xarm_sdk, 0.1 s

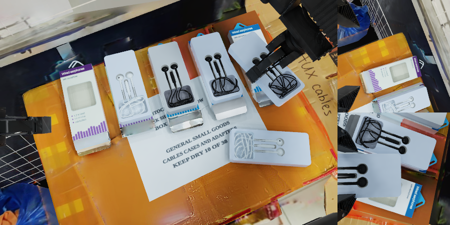R 434 -249 76, 17 8 -98, 34 -94 -2, 72. L 400 255 187, 33 -8 -94, -26 -97 -1, 99. Camera 164 54 698, 34 -10 -94, -28 -96 0
right.set_servo_cartesian([434.2, -248.9, 75.6, -179.1, -10.6, 19.6])
right.set_gripper_position(564)
left.set_servo_cartesian([399.9, 255.5, 187.1, -179.7, -19.9, -14.9])
left.set_gripper_position(778)

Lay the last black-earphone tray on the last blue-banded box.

right.set_servo_cartesian([455.0, -255.4, 69.5, -179.3, -9.9, 10.2])
right.set_gripper_position(254)
left.set_servo_cartesian([399.8, 255.7, 187.2, -179.7, -19.9, -14.9])
left.set_gripper_position(783)
